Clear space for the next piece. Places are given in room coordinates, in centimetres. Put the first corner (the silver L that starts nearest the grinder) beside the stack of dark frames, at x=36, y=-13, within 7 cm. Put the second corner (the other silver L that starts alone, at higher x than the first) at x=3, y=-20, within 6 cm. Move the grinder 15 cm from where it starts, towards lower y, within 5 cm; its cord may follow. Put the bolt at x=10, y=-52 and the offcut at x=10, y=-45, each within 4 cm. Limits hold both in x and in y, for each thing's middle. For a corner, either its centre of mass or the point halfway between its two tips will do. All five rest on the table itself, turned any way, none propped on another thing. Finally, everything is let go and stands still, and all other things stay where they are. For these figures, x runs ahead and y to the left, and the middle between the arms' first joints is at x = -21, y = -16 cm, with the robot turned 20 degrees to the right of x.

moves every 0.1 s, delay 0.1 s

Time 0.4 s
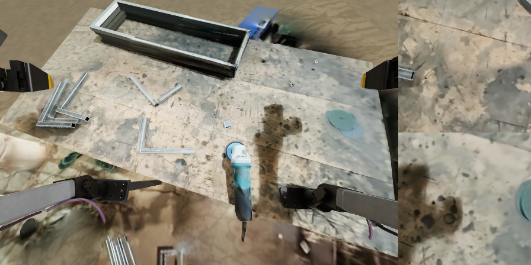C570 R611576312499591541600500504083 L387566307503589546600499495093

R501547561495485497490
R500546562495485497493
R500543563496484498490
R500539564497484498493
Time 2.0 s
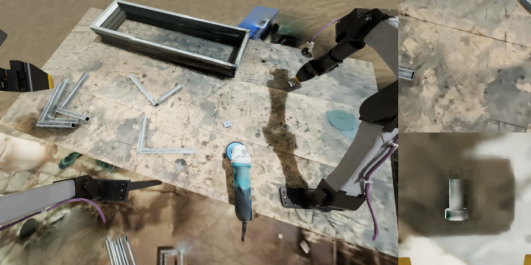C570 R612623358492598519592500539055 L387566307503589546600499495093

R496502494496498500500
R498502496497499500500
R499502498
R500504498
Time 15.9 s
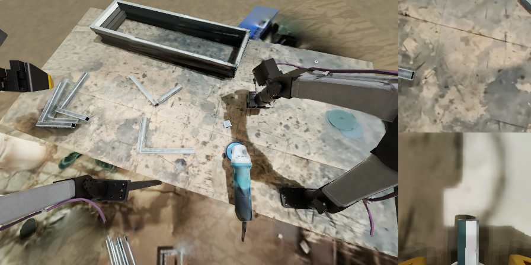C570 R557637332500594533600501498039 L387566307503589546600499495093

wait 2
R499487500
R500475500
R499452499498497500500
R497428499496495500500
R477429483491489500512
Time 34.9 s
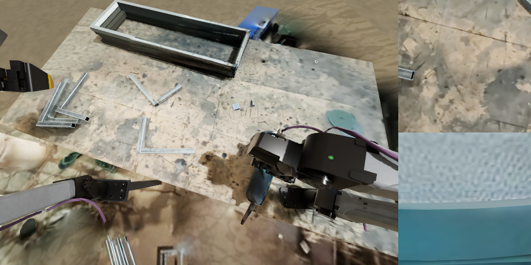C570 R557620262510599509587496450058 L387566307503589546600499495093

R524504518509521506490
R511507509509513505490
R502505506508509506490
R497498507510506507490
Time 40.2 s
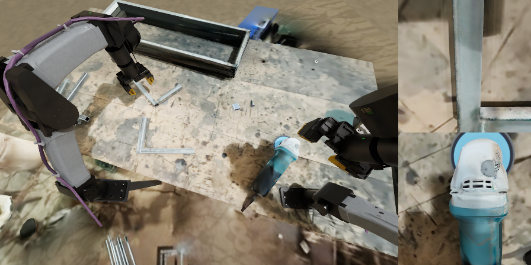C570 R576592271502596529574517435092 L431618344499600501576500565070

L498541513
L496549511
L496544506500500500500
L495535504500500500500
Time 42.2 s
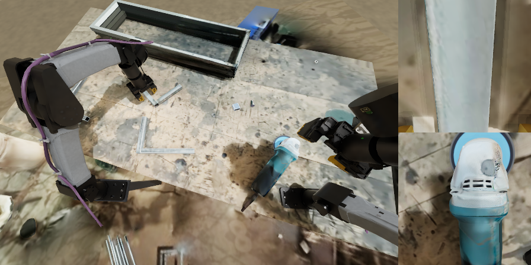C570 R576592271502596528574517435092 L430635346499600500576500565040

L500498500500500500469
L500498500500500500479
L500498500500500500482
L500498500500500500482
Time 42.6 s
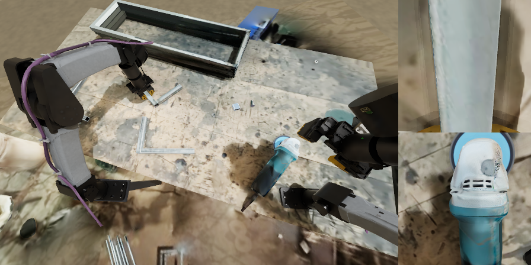C570 R576592271502596528574517435092 L430635346499600500576501565019

L500498500500500500482
L500486501
L501473502
L507453497
L513437494
L532447474501498500490
L548460453
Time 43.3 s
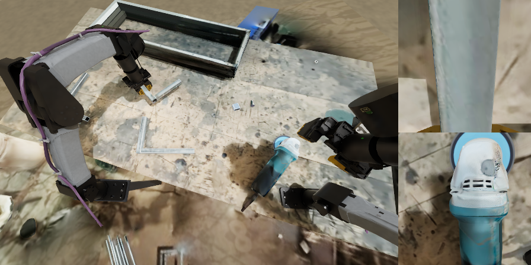C570 R576592271502596528574517435092 L432624346499600500576500565019

L561472438500497500490
L564473435502496499490
L561473443505493498490
L559475450506491497490
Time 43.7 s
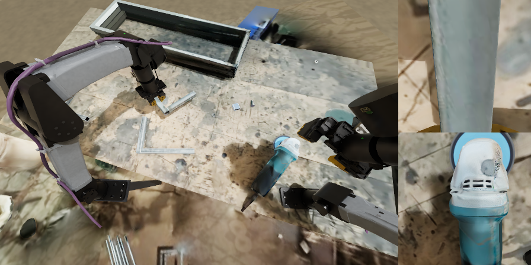C570 R576592271502596528574517435092 L450623327495600495579507561019

L560477454507489496490
L560480452507489495490
L563483451507490494490
L566486452507490493490
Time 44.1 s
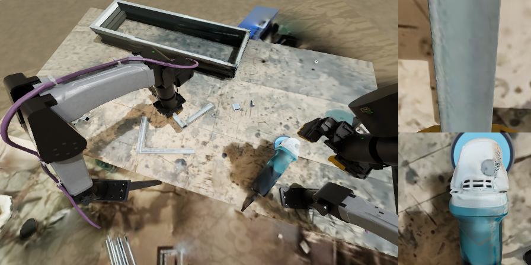C570 R576592271502596528574517435092 L472623307494600496577507563019

L556502465507490492490
L546519478506489492490
L527528493504490494490
L510533501502491497490
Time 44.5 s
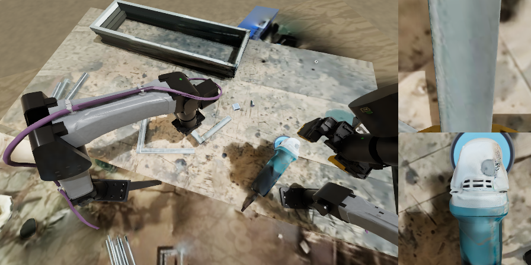C570 R576592271502596528574517435092 L486625295499600500576500565019

L501530501501493500490
L498524500501495500490
L501513502502496499490
L504506503502497499490
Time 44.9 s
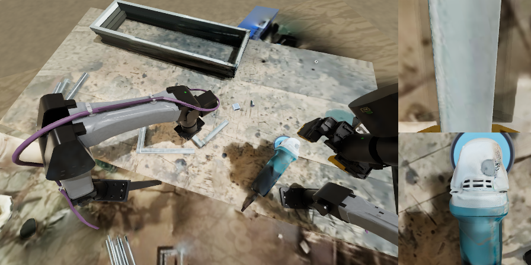C570 R576592271502596528574517435092 L485635294498600499573502568019

L504502504502497499490
L503501503502497499490
L503501503502497499490
L503501503502497500490
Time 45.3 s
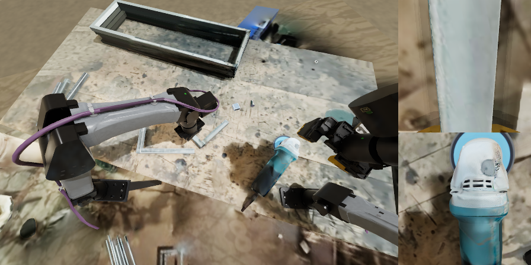C570 R576592271502596528574517435092 L486635294499600500573501568019

L502501502
L501501502
L501500502
L501500502
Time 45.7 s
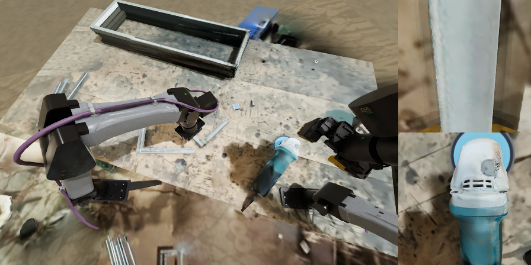C570 R576592271502596528574517435092 L486635294499600500571501570019

L500500502
L500500502
L500499502
hold
L500499502
L500499502
L500499502500500500532
L500499501500500500532
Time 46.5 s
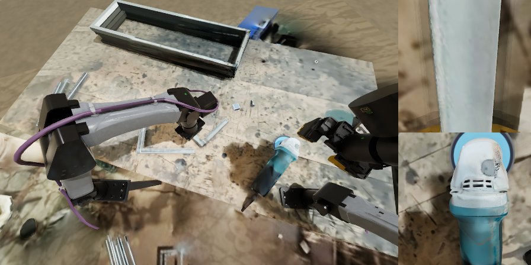C570 R576592271502596528574517435092 L486635295499600501571500570022

L500500500500500500524
L499502497
L498502497
L498502497
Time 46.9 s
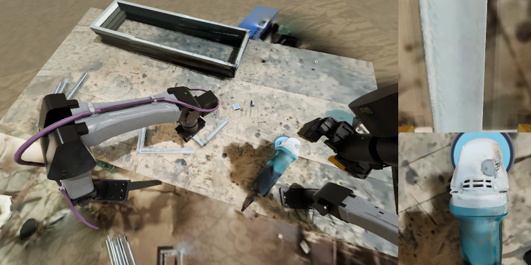C570 R576592271502596528574517435092 L486635296499600502571499570049

L498489497
L499476497
L499462497499507500500
L498452497500514499500
L490451493500527500500
L482451490501537500500
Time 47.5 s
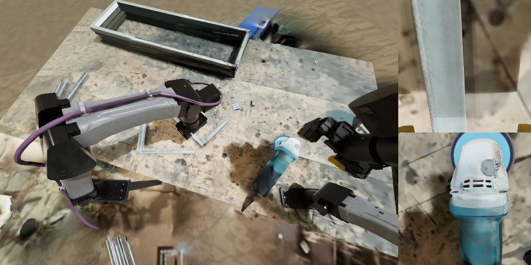C570 R576592271502596528574517435092 L488627296499600502577499564049

L476456487502541499500
L473460487504541497500
L469472486504544498500
L471481488504547498500
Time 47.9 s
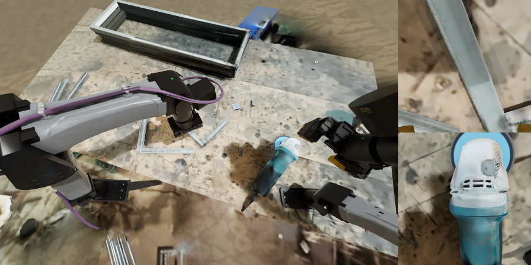C570 R576592271502596528574517435092 L480618292500600503595499531049

L473486491505549496505
L474487493506550494505
L473486493507550493500
L474485493507551492500
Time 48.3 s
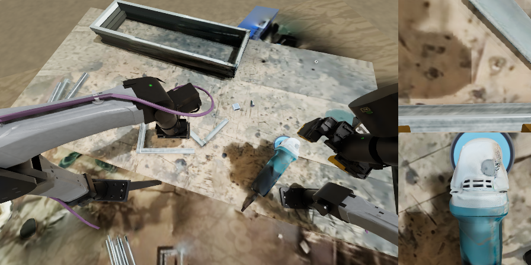C570 R576592271502596528574517435092 L470617287501600503599499486053

L473486492507551491500
L472488491506552492500
L473490490505552492500
L476491489505552491500
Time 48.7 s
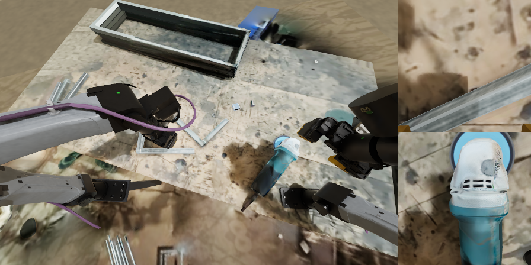C570 R576592271502596528574517435092 L459616284504600505585499448053

L478493488504552491505
L479494487504553491505
L478496486503551491500
L475499484503550491500
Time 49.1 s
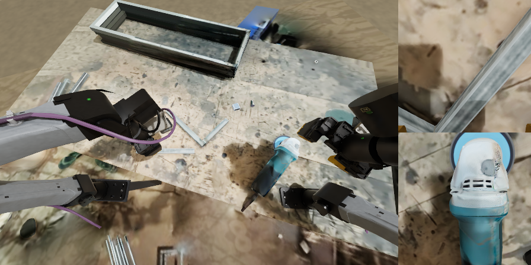C570 R576592271502596528574517435092 L448616281508600504553499415058

L476502483502547491500
L479503483502545491500
L491501488502533491500
L500498492501522491500
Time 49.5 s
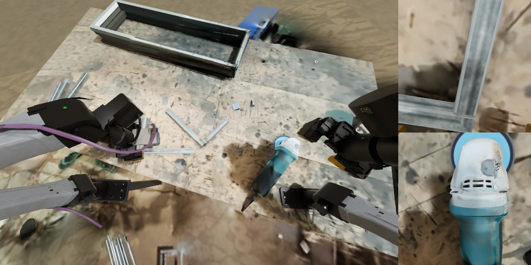C570 R576592271502596528574517435092 L437618277510599500511499401058

L506496495501513491500
L507496496500507492500
L506496495500505492500
L506496495499504492500
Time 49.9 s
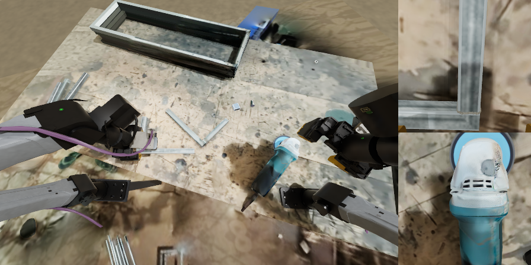C570 R576592271502596528574517435092 L437618277512599500502500400058

L505496496499502494500
L504498497499501496500
L502500498
hold
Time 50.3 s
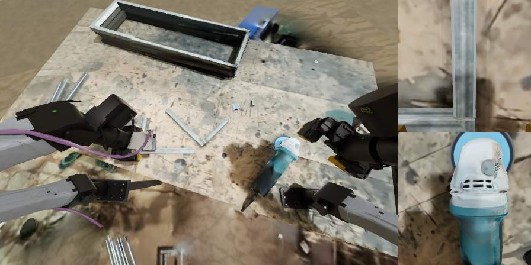C570 R576592271502596528574517435092 L438617276517599499500499400058

hold
hold
hold
L506508504502499499500
L512516507503500498500
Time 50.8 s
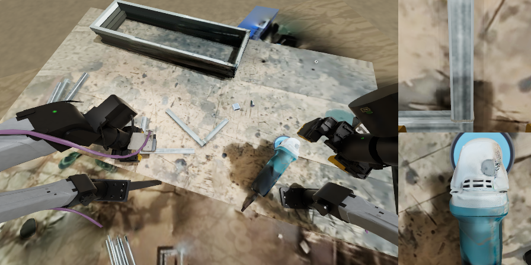C570 R576592271502596528574517435092 L439617276518598499500499400058

L517529506503499498500
L520539506
L517539503500499501500
L514534503
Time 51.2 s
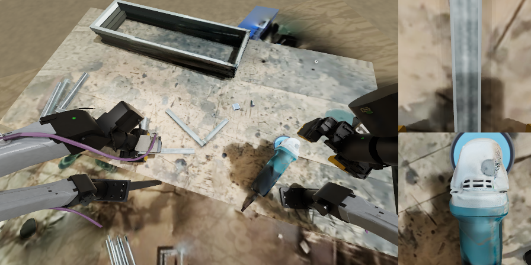C570 R576592271502596528574517435092 L442627276519598499498500400058

L510524503500498501500
L506522501500498502500
L503516500499498503500
L502512499499498503500
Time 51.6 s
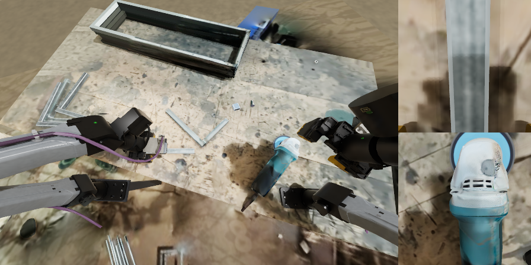C570 R576592271502596528574517435092 L444633277520598500499500400058

L501508500499498502500
L501507499499498503500
L500507498499498503500
L499507498499498503500
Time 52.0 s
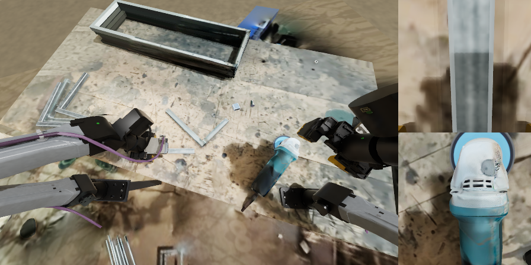C570 R576592271502596528574517435092 L444633277520598500499500400058

L499506499499499503500
L498504500
L498502500
L499500501
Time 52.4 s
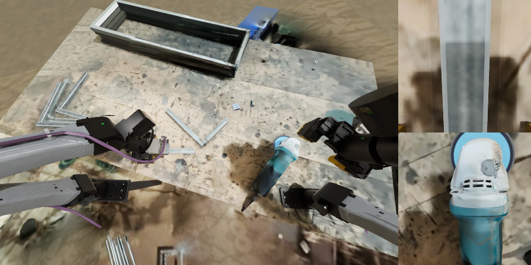C570 R576592271502596528574517435092 L444635276518598498500498400058

hold
hold
hold
L500500501501500500460
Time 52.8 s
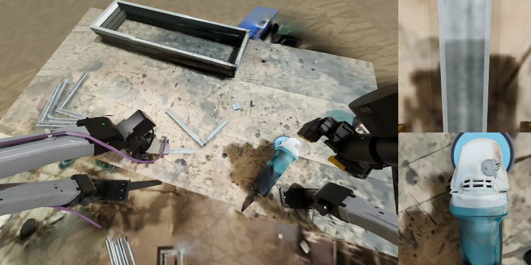C570 R576592271502596528574517435092 L444635276518598499500499400058

L500500501500500500460
L500499500500500500461
L500499500500500500481
L500499500500500500482
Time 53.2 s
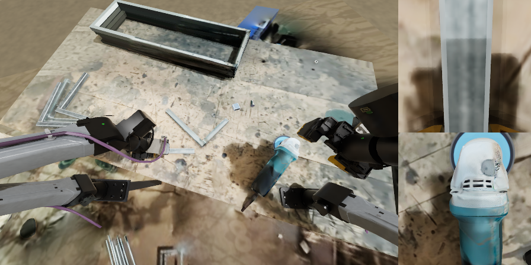C570 R576592271502596528574517435092 L444635276518598499500499400019

L501499500500500500482
L501488501
L502476502
L500456507
L498437513501498498490
L483442534503497497490
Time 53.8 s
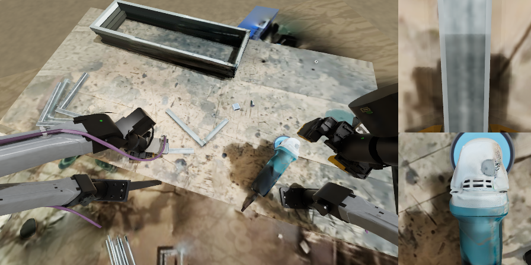C570 R576592271502596528574517435092 L445628277515599497501497400019

L465456549503497497490
L452476557501498499490
L452486555499502500490
L465491560499505499490
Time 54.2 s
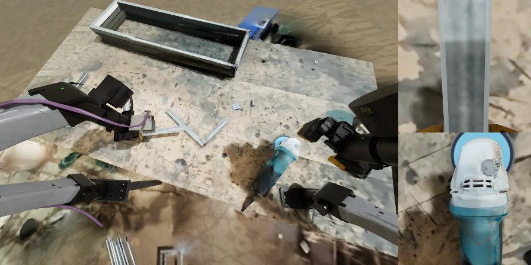C570 R576592271502596528574517435092 L430619296515599502514500401019

L476492566500506497490
L493490572501506496490
L505490575502505495490
L521490573501503495490
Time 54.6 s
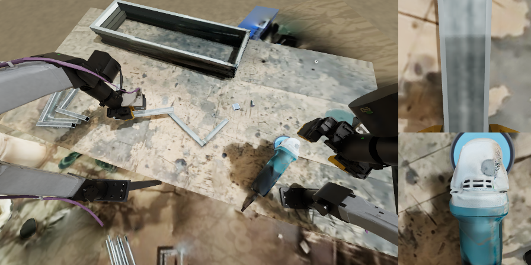C570 R576592271502596528574517435092 L423619320514599501514499401019

L529491569500501495490
L534495564499499496490
L537499560498498496490
L532514544499497496490
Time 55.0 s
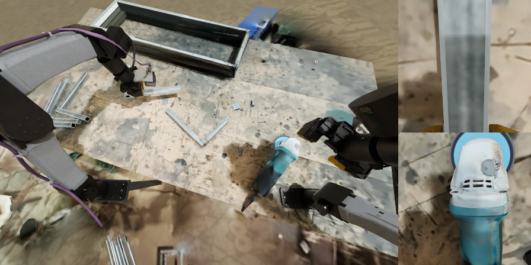C570 R576592271502596528574517435092 L432621346515599505515503401019

L526528530499497496490
L513530509497497496490
L508524506500498496490
L506515503501498495490
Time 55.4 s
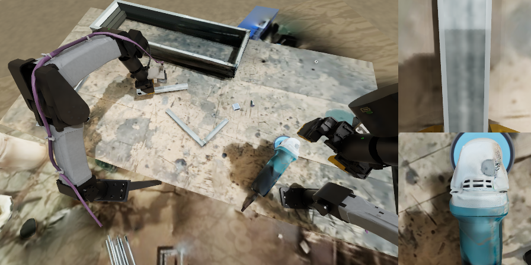C570 R576592271502596528574517435092 L436632351514599501517499401019

L504512499501499496490
L503505500501499496490
hold
hold
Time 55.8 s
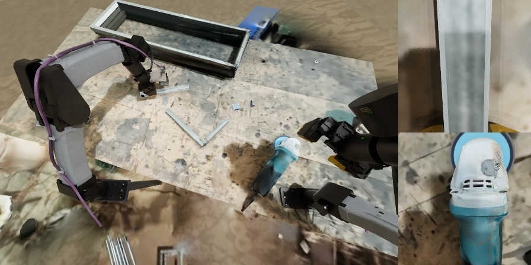C570 R576592271502596528574517435092 L437635351516599502517500401019

L501501497
L501501497
L501501497
L502501498
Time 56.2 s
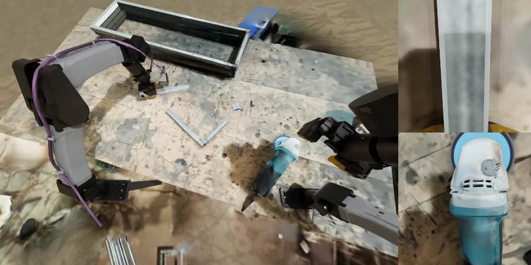C570 R576592271502596528574517435092 L437635351516599503517500401019

L502501498
L502501498
L502501498
L502501498
L502501498
L502501498
L502501499499500499532
L502501498499500499532
L501500499499500500525
